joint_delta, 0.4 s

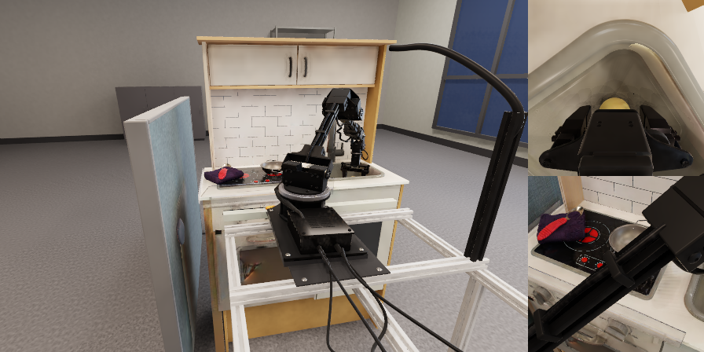R joints -40 54 -30 0 64 -7, 355 -298 24, 2 -2 -100, -54 -84 0, 55. Camera -529 160 364, 94 -13 -33, -14 -99 -1

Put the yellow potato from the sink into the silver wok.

R500507495500508499501
